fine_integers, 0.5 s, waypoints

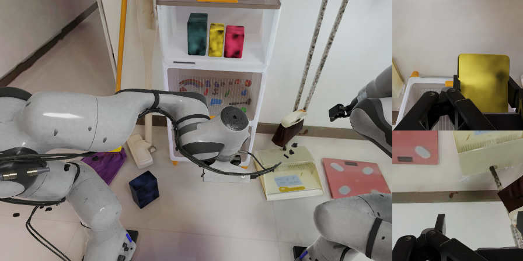R 350 -432 408, 50 1 -87, -1 100 0, 89. L 177 17 295, 34 10 -94, -10 99 7, 57. Camera -424 30 1002, 74 7 -66, 9 -100 1
35026,-43157,40796,-159,26195,51,8850,17710,1664,29523,-1221,27891,1218,5712

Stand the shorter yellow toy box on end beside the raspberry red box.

35029,-43165,40791,-160,26193,51,8880,28202,-4293,49259,-87,22457,1027,1718
